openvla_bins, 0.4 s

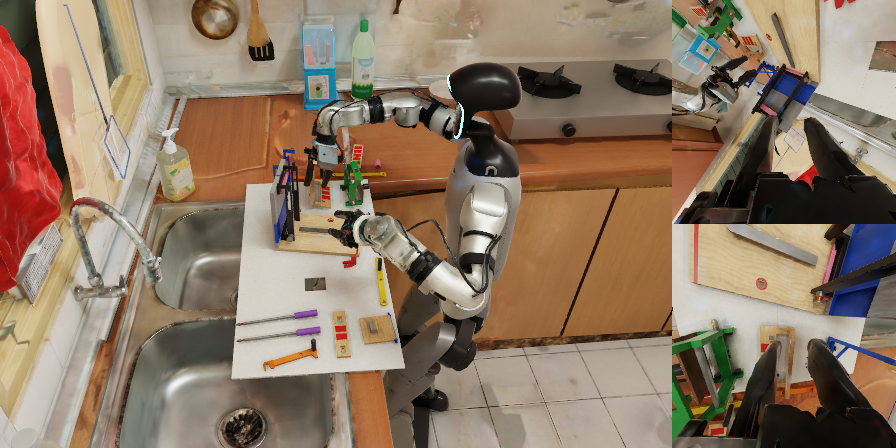R -49 -106 1442, -22 89 40, -97 -16 -18, 28. L 1 0 1212, -58 -10 81, -43 88 -20, 28. Camera 919, 0 -77 -64

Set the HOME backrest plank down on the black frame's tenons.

127 133 130 128 128 128 99 128 128 128 128 128 128 99
